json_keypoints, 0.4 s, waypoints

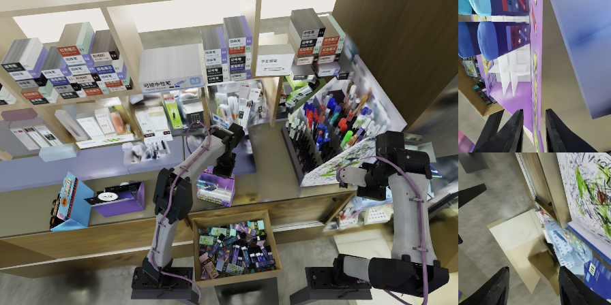R 223 -351 284, 21 -4 -98, 95 -24 21, 40. L 360 85 138, 0 0 -100, 96 -27 0, 18. Camera -133 43 1016, 56 3 -83, 0 -100 -3
{"right": {"points": [197.5, -347.0, 400.8, 194.2, -344.1, 277.2, 250.9, -358.7, 289.8]}, "left": {"points": [359.5, 85.1, 258.1, 378.0, 80.2, 138.1, 341.3, 90.3, 138.1]}}

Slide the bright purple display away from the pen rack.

{"right": {"points": [197.1, -346.1, 400.6, 193.3, -343.9, 277.0, 250.2, -358.4, 289.5]}, "left": {"points": [358.4, 86.8, 257.3, 371.7, 83.9, 137.3, 344.9, 91.2, 137.4]}}
